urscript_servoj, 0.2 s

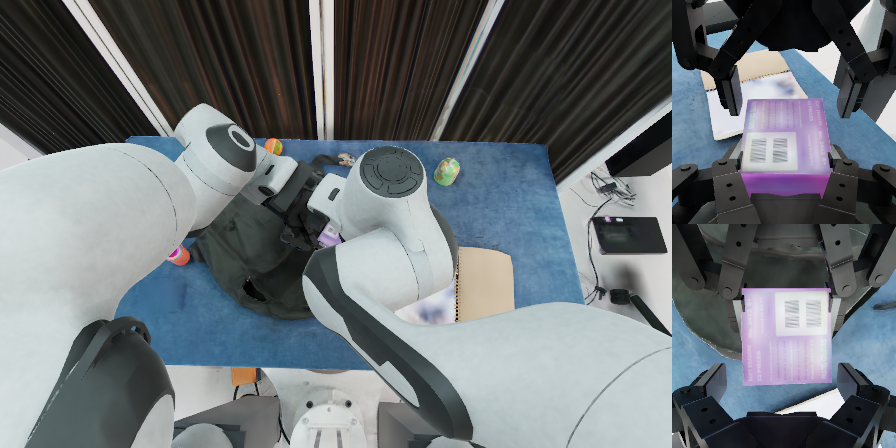R joints 40 -8 -13 -147 2 144 -81, 408 -31 185, 5 8 -100, 88 -47 1, 85. L joints -31 16 24 -126 -58 102 99, 432 7 175, -37 -73 -57, -89 45 0, 53. Camera 194 -4 848, 37 1 -93, 5 -100 1
servoj([0.6918, -0.1404, -0.2215, -2.5595, 0.0325, 2.5075, -1.4208]) # right
rq_move(1) # right
servoj([-0.5453, 0.2789, 0.4124, -2.1986, -1.0195, 1.7809, 1.7279]) # left
rq_move(97) # left

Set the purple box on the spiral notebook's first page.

servoj([0.6962, -0.1075, -0.2236, -2.5383, 0.0640, 2.5142, -1.4400]) # right
rq_move(0) # right
rq_move(215) # left
